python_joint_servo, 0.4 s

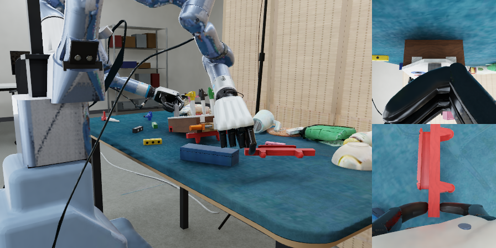R joints 57 -97 40 -55 58 111 -13, 298 -427 63, 45 -23 -86, -54 -84 -6, 14, tips -5 98 111, -22 109 141, -25 79 89, -39 79 74, -58 82 68. L joints -43 -89 -4 -57 88 47 -54, 461 182 79, -9 -90 -42, 100 -10 0, 18, tips 2 98 117, 24 114 143, 24 77 86, 39 75 74, 56 75 66. Camera -234 -966 266, 54 82 -18, 84 -55 0
right.servo_j([1.001, -1.696, 0.697, -0.955, 1.018, 1.941, -0.223])
right.gripper.move(0.014)
right.move_thumb(-0.005, 0.098, 0.111)
right.move_index(-0.022, 0.109, 0.141)
right.move_middle(-0.025, 0.079, 0.089)
right.move_ring(-0.039, 0.079, 0.074)
right.move_little(-0.058, 0.082, 0.068)
left.servo_j([-0.744, -1.546, -0.066, -1.000, 1.532, 0.829, -0.938])
left.gripper.move(0.018)
left.move_thumb(0.002, 0.098, 0.117)
left.move_index(0.024, 0.114, 0.143)
left.move_middle(0.024, 0.077, 0.086)
left.move_ring(0.039, 0.075, 0.074)
left.move_little(0.056, 0.075, 0.066)

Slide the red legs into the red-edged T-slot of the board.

right.servo_j([0.900, -1.536, 0.954, -1.358, 1.285, 2.104, -0.066])
right.gripper.move(0.000)
left.gripper.move(0.000)
